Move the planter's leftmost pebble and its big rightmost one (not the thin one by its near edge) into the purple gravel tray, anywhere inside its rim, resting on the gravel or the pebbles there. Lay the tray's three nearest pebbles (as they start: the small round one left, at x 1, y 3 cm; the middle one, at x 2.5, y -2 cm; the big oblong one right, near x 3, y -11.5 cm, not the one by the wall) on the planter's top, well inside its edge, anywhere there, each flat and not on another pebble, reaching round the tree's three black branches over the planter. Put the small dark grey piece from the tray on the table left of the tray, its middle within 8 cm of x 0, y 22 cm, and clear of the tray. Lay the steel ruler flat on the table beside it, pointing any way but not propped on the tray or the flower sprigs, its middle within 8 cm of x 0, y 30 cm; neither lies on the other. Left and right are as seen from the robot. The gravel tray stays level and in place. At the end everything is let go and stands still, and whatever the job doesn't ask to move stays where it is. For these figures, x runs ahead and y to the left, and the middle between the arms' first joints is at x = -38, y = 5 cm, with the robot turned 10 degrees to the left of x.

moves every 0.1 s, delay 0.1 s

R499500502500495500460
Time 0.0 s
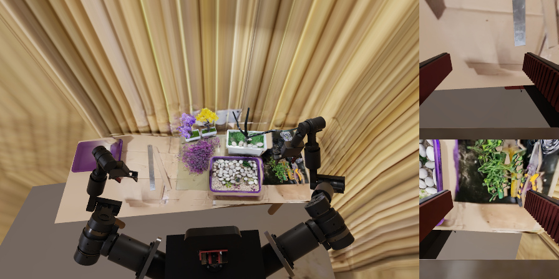C559 R604807393501600499600499507088e632774350 L381805369502600502600498503087e355778328

R496500504500489500460 L498499500
R492499508500477501460 L498499500
R489498511500467501480e521478507
R488498514500462500500e525471509
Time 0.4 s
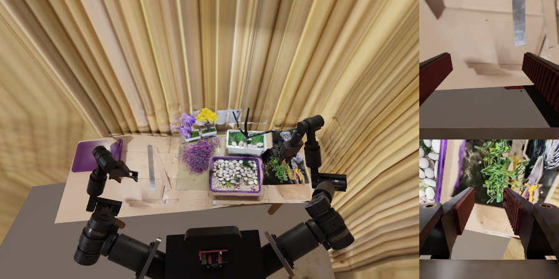C559 R602806395501600500595499531035e634771351 L381805369502600502600497503087e355778328

R489498514500459500505
R489498514500458500500
R489498514500458500500
R489497514499459500500
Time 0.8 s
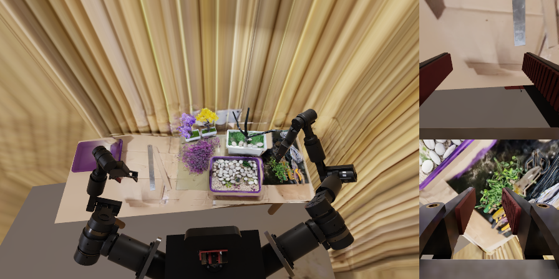C559 R598805400501600501559499581035e641761355 L381805369502600502600498503087e355778328

R489498514499459501500
R489498513500462501500
R490499512500465501500
R490498514503469498500
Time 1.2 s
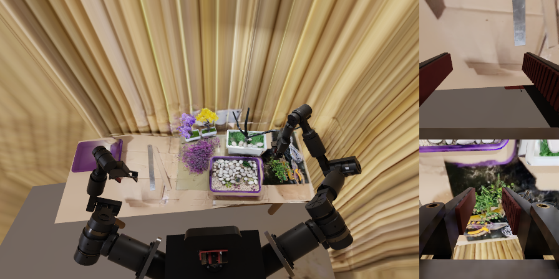C559 R593804406501600500503500600035e643753359 L381805369502600501600498503087e355778328

R489498515506472495500
R486498517508466493500
R485499521510462491500
R485499522511461491500
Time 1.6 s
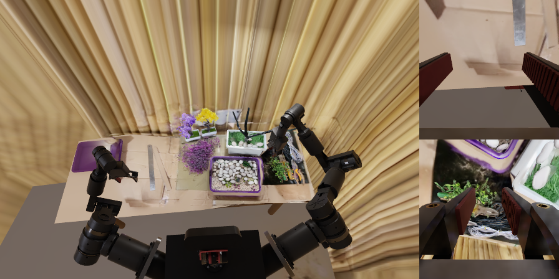C559 R589804412506599511455493589035e642748361 L381805369502600501600498503087e355778328

R486499520511460491500
R488499519511461491500
R488500519511461491500
R488500519511461491500
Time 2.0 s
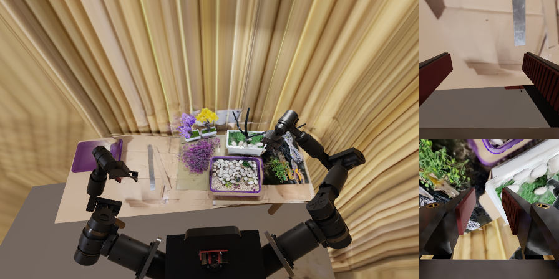C559 R582802422505594534409490539035e646743360 L381805369502600501600498503087e355778328

R490502517510462491500
R493504513508469493500
R495505510507476495500
R497509510504487497500e510492494
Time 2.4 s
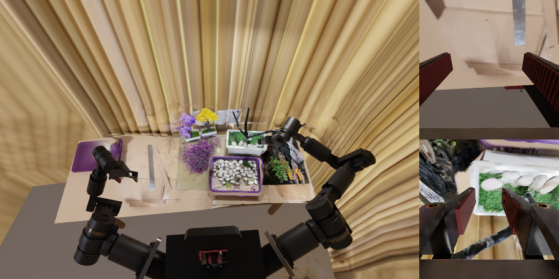C559 R578803427496589545400498496035e653739357 L381805369502600501600498503087e355778328

R497514511501495499500e500499500
R497517511
R498518510
R498511506
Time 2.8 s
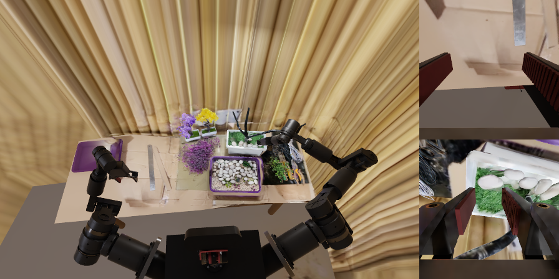C559 R577808431494588547401500487035e655739356 L381805369502600501600498503087e355778328

R498504502
hold
hold
hold
hold
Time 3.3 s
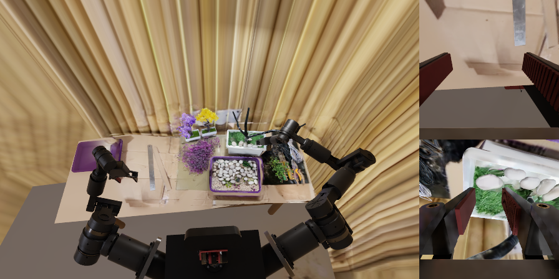C559 R577809432494588547401500487035e654740356 L381805369502600501600498503087e355778328

hold
hold
R500506503500500500471
R501512505500500500471
R501512505500500500481
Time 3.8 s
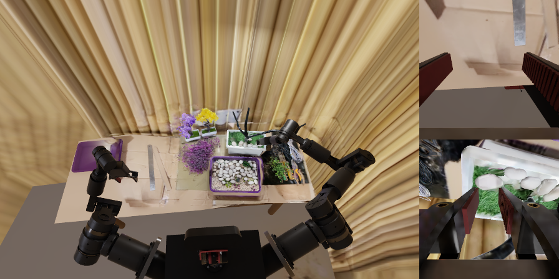C559 R577811433494588547401500487017e654741356 L381805369502600501600498503087e355778328

R501511505
R500509505500500500507
R500508504500501500505
R499505502
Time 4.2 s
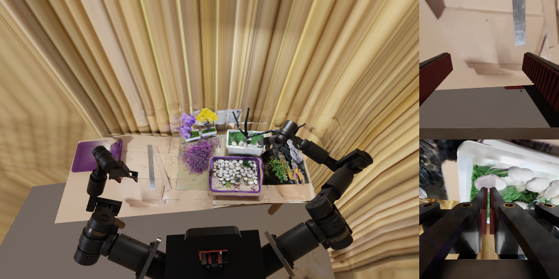C559 R577815436494588548401500487002e653743356 L381805369502600501600498503087e355778328

hold
R496501500e497497503
R492501500e494499505
R489501501
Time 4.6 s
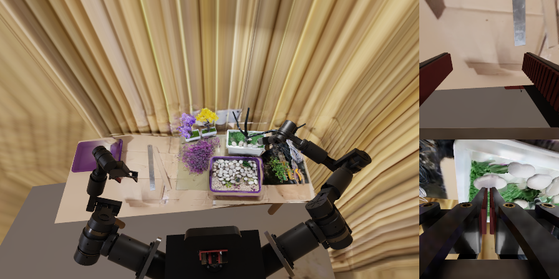C559 R576815437495587548401500488002e652744356 L381805369502600501600498503087e355778328

R488502501
R492501500
R497501499
R500498496
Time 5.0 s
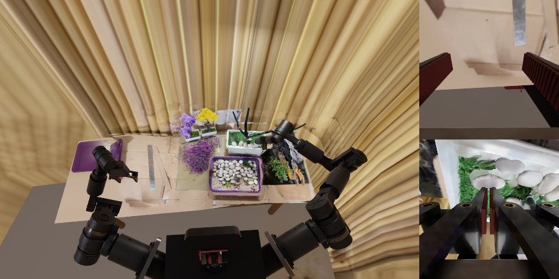C559 R573815437494587548401500488003e649745358 L381805369502600501600498503087e355778328

R500494494
R501493491497499500540
R501492490496500500540
R501496494497500500540
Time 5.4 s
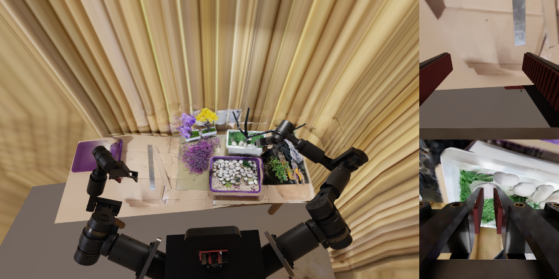C559 R573815433494589545401500487023e649744358 L381805369502600501600498503087e355778328

R500498499499500500521
R500500500500500500509
hold
hold
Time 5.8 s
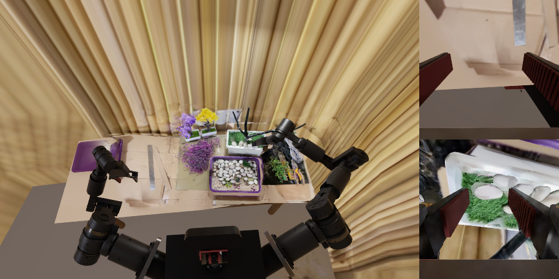C559 R573814432494590543401500487052e648744359 L381805369502600501600498503087e355778328

hold
R500498503500504500500
R500498506500509500500
R499502508500507500500
R498506508
R499509506
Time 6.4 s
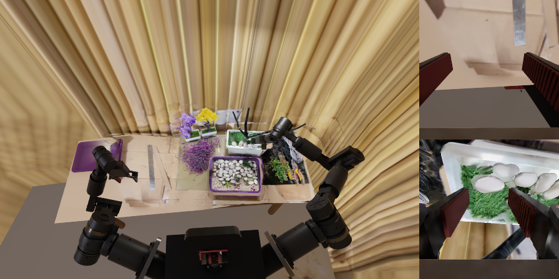C559 R573813435498590544400500496052e646745360 L381805369502600501600498503087e355778328

R500510505
R500510505
R500510504
R500506502
